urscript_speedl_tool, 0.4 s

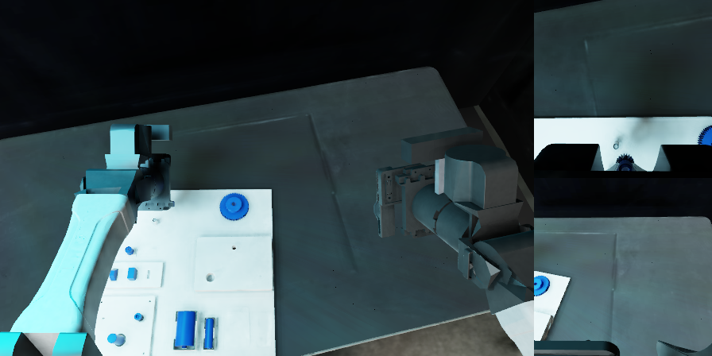R 215 576 242, -16 69 71, 98 1 21, 73. L -201 724 314, 0 87 50, 100 0 0, 12. Camera 794, 1 89 45, 100 -1 0

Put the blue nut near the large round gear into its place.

speedl(in_tool([0.000, 0.000, 0.000, 0.00, 0.00, 0.00]), a=5) # right
rq_move(3) # right
speedl(in_tool([-0.011, -0.006, 0.025, -0.01, -0.01, 0.00]), a=5) # left
rq_move(255) # left
